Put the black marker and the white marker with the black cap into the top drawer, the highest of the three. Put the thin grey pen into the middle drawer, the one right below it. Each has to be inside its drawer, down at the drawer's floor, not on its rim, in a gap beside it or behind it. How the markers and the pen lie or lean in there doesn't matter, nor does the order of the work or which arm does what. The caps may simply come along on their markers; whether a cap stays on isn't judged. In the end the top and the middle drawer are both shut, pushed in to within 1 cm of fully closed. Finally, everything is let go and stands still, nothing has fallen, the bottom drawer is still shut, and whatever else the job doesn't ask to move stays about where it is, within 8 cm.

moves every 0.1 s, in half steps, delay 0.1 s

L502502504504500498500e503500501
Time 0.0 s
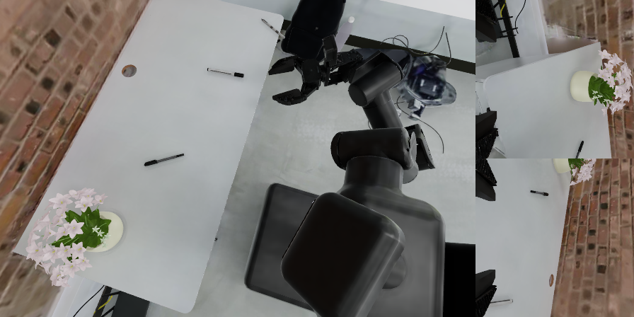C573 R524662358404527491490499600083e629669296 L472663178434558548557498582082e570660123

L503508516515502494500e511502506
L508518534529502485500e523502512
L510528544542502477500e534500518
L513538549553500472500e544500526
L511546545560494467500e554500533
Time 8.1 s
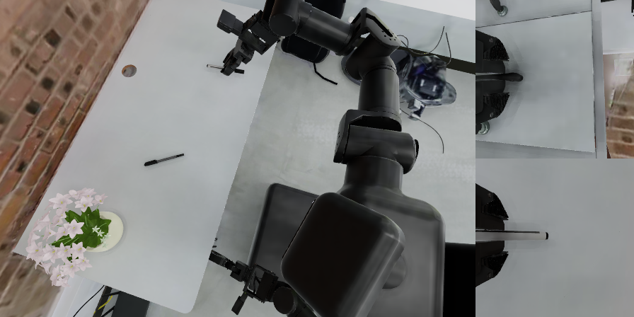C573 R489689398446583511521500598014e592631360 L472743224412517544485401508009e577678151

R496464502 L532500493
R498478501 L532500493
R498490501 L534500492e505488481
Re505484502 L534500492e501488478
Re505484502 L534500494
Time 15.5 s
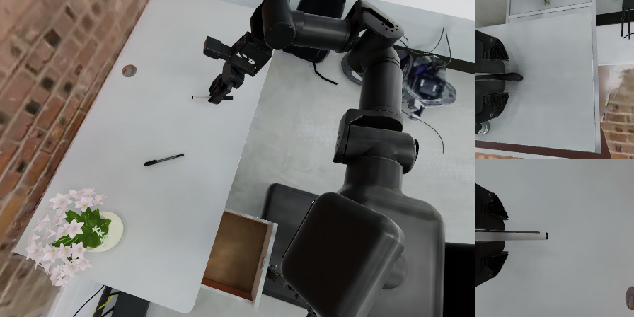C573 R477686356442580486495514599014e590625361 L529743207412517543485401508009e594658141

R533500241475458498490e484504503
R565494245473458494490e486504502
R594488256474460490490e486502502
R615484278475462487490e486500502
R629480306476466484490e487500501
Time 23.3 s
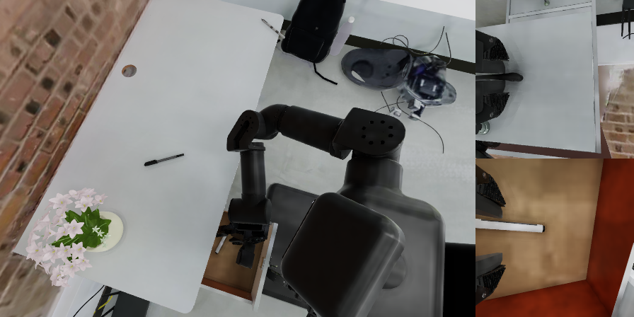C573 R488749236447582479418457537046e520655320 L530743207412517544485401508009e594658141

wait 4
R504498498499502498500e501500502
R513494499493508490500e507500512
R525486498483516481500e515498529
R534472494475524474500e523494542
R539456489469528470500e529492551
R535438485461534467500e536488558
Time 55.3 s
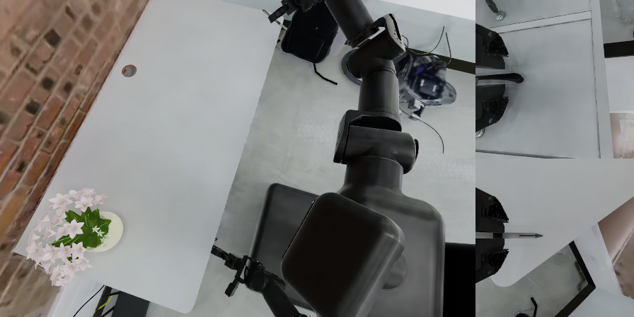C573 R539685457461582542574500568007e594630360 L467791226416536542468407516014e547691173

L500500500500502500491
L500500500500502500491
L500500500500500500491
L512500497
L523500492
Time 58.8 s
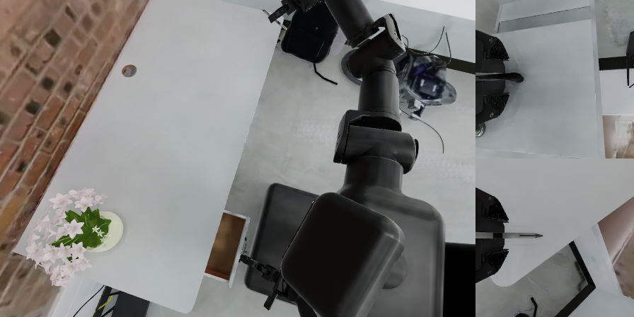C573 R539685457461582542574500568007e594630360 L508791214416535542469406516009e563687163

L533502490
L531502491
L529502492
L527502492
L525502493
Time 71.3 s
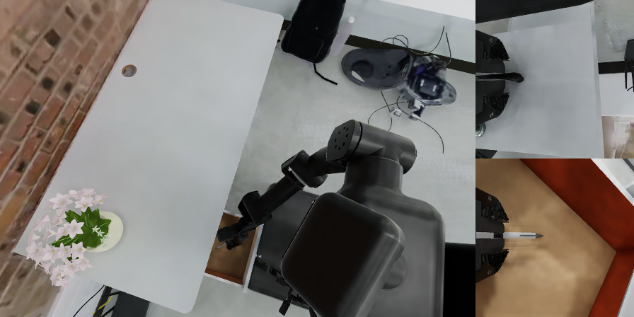C573 R489802229459583463460521590007e564690293 L523791210416535542469406516009e565687164

R501522502
R499516503
R501508502500500500523e486496502
R500502500500500500523e488498507
R498502505503500501519
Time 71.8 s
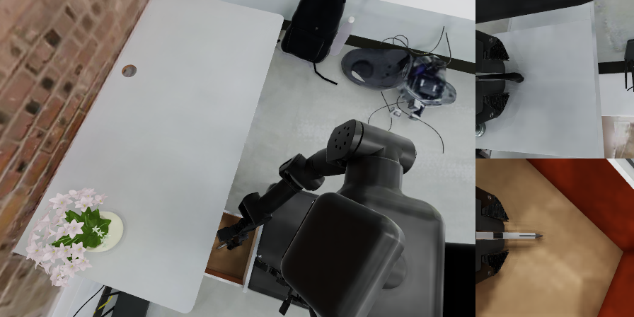C573 R489805228459583462461521589015e561690291 L523791210416535542469406516009e565687164

R500502504502500499508
hold
hold
hold
hold
R502488499500500500518
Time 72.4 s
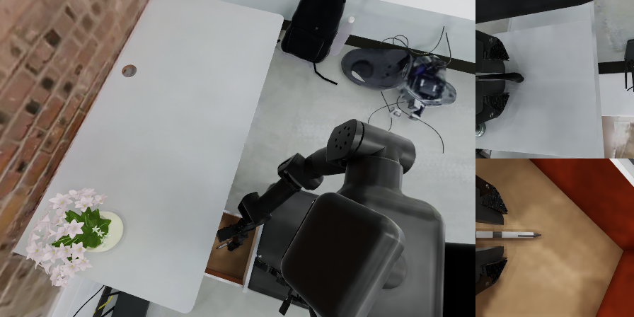C573 R489805229459583463461520590028e560690292 L523791210416535542469406516009e565687164

R500476500500500500518
R499470498498500501514
R499468498498500501506
R500468500
R499478498
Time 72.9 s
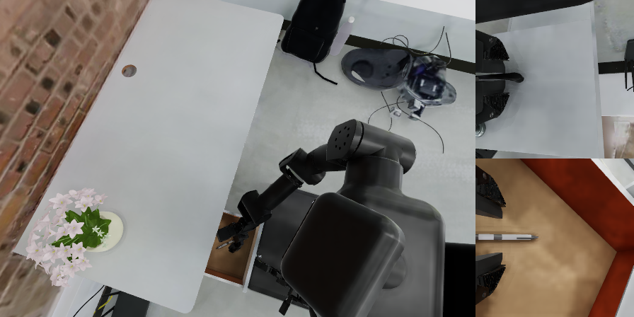C573 R489800229459583463460521589045e562690296 L523791210416535542469406516009e565687164

R497490497e494498511
Re492498508
R497502503
R500502504
hold
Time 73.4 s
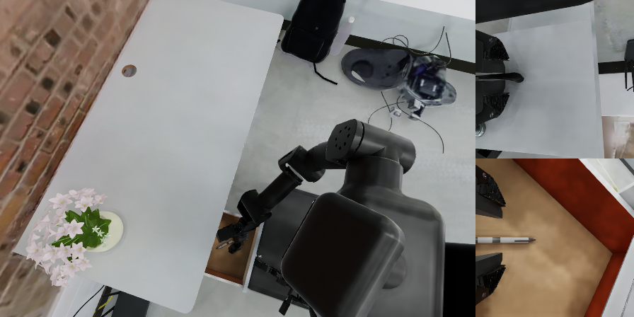C573 R489798228459583462460521589046e562690298 L523791210416535542469406516009e565687164

hold
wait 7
R497494503502502504500e508502503
R490478513502508514500e528502514
R484454524500516526500e554502529
R487426536500522535500e575498542
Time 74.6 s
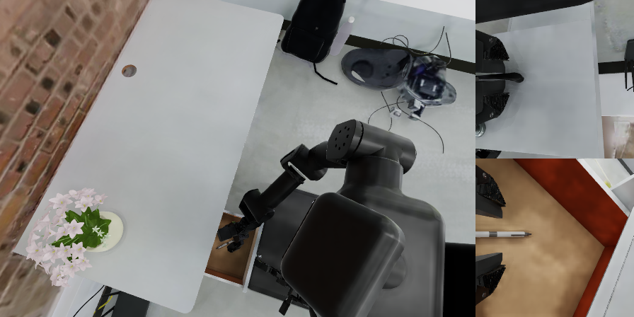C573 R487795231452581466463517591046e566689301 L523791210416535542469406516009e565687164

R491396545497528538500e589492549
R500374550493530540500e594484551
R505360552491532539500e590478550
R515364550490530533500e578474544
R517386538491522524500e561476535
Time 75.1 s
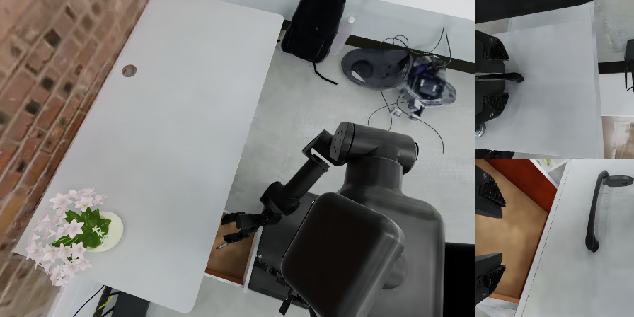C573 R486766245421558481484509598046e586687312 L523791210416535542469406516009e565687164

R511428526493514514500e537484521
R505468511496506506500e515494509
R501492502
hold
hold
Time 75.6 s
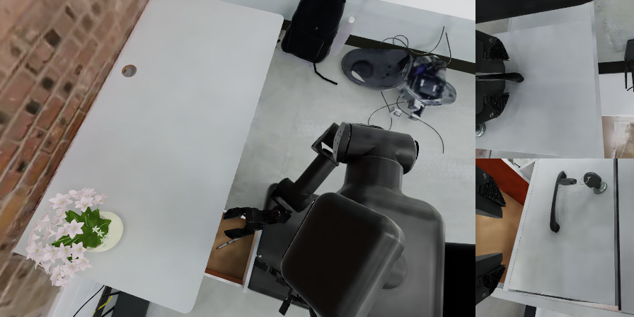C573 R487754250414550486491512599046e594684317 L523791210416535542469406516009e565687164

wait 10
L493502503
L481502506
L472502510
L467502510
L467502510
L469502509
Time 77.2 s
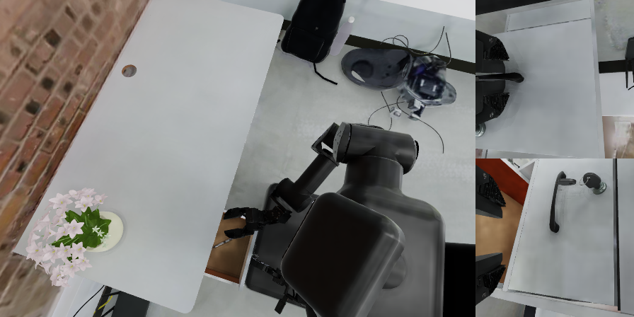C573 R487754250414550486491512599046e594684317 L518791211416535542469406516009e564687163

L469502509
L471502508
L469502509
L469502509
L469502509
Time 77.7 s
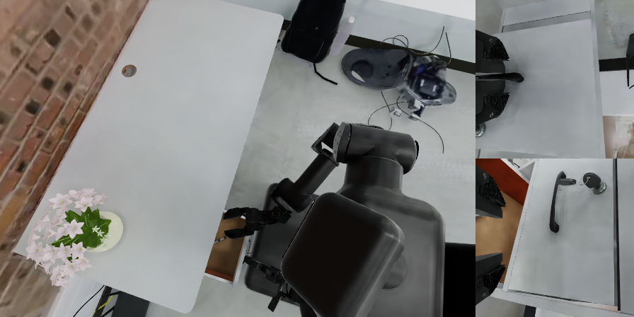C573 R487754250414550486491512599046e594684317 L511791213416535542469406516009e561688162

L469502509
L469502509
L469502509
L469502509
L469502509
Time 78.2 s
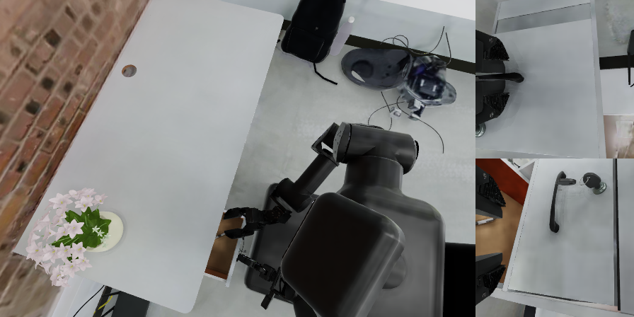C573 R487754250414550486491512599046e594684317 L504791215416535542469406516009e558688162

L469502509e479502496
L471500508
L470500511
L469502509
L469502509
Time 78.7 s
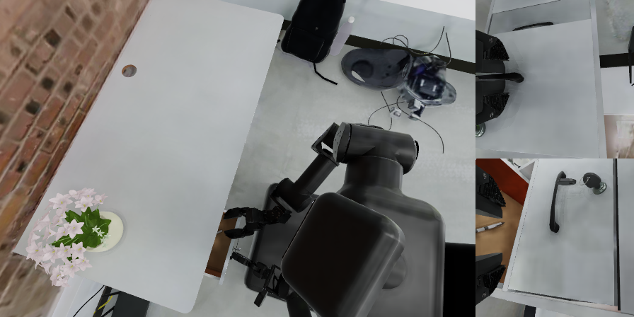C573 R487754250414550486491512599046e594684317 L496791217416535542469406516009e554689162

L469500509
L471500508
L471502508
L471502508
L469500509
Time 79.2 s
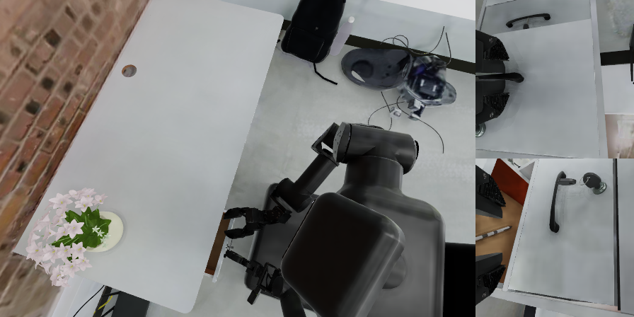C573 R487754250414550486491512599046e594684317 L489791220416535542469406516009e550690163

L469500509
L469500509
L469500509
L467500510
L467500510
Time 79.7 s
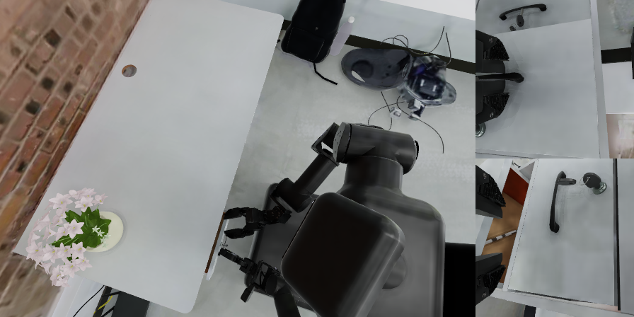C573 R487754250414550486491512599046e594684317 L483791222417535542469406516009e547690164

L469500509
L471500508
L469500509
L467500510
L467500510
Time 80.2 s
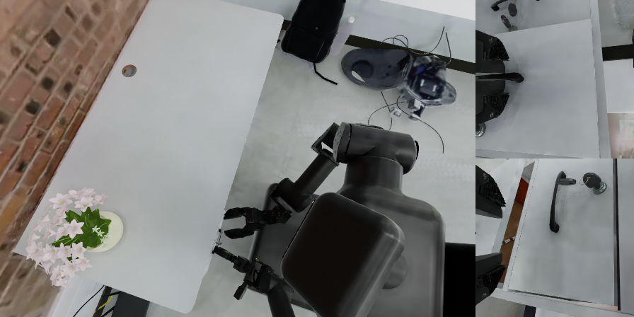C573 R487754250414550486491512599046e594684317 L475791224417535542469406516009e543690166

L469500509
L469500509
L469500509
L469500509
L483500505499500498523
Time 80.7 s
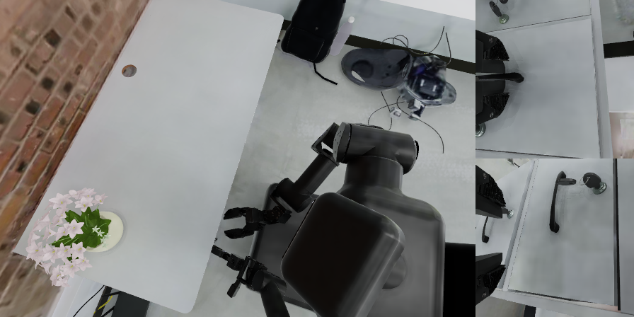C573 R487754250414550486491512599046e594684317 L468791226416535542469406516009e539691168

L493500503499500498523
L498500501500500500520
L499498498501500502509
hold
hold
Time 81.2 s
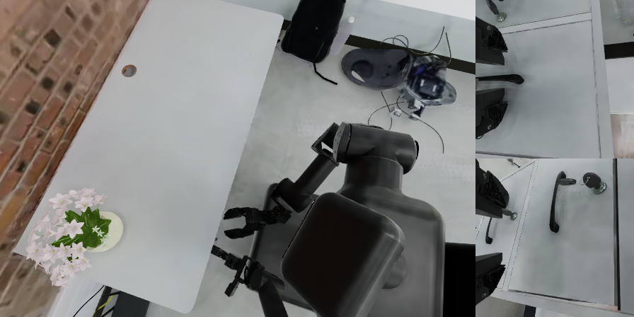C573 R487754250414550486491512599046e594684317 L467792226417536542468407517030e538691169

hold
hold
L509494496500500500525
L518488490500500500525
L525486487500500500520
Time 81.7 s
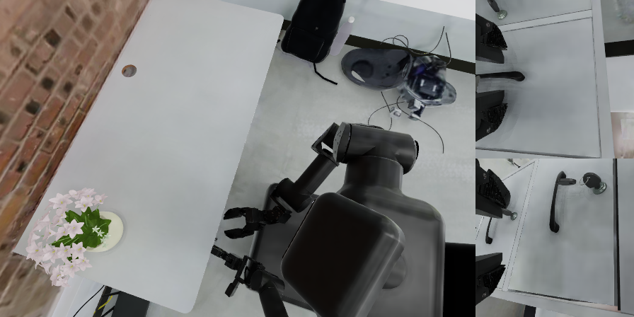C573 R487754250414550486491512599046e594684317 L468790226417536542468407516041e539691167

L527486486500500500508
L526486489e505492467
L526486489e504492470
L525484493
L527486492
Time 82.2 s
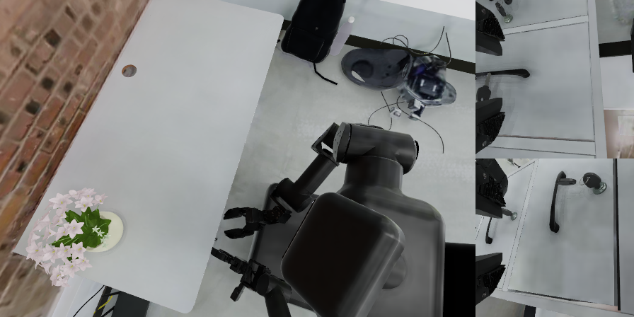C573 R487754250414550486491512599046e594684317 L474786223416535542469406516055e542689159

L520494491
L509498496
hold
hold
hold
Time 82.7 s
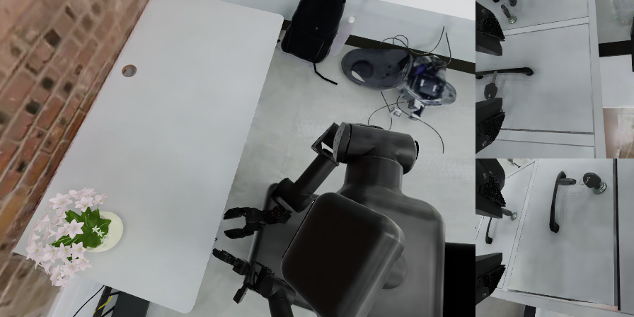C573 R487754250414550486491512599046e594684317 L476785222417535542468406516055e543688157

hold
hold
hold
hold
hold
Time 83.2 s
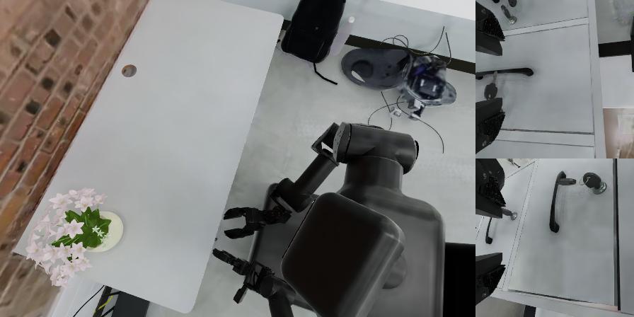C573 R487754250414550486491512599046e594684317 L476785222417535542468406516055e543688157

hold
hold
hold
hold
hold
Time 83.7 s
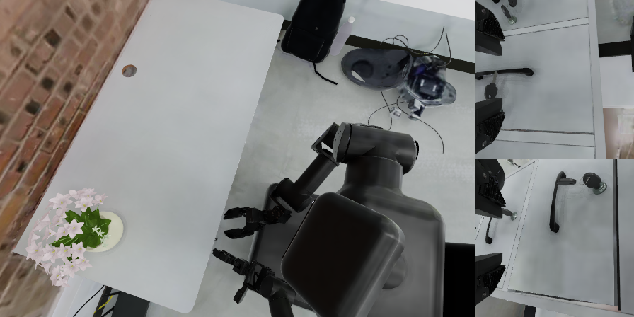C573 R487754250414550486491512599046e594684317 L476785222417535542468407516055e543688157

done
